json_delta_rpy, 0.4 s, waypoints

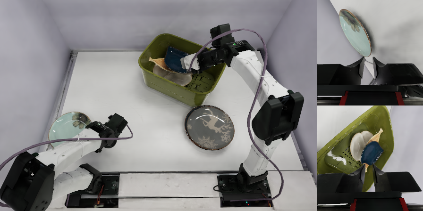R 465 -108 219, 34 65 -68, 72 28 63, 24. L 165 345 59, 38 57 -73, -41 -61 -68, 28. Camera -108 43 854, 49 0 -87, -1 -100 0

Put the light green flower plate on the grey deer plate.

{"right": {"position": {"x": -8.5, "y": -3.0, "z": -5.6}, "rotation": {"roll": -0.8, "pitch": 3.9, "yaw": -0.4}, "grip": 0.26}, "left": {"position": {"x": 0.4, "y": -0.3, "z": 0.0}, "rotation": {"roll": 0.0, "pitch": 0.2, "yaw": -0.5}}}
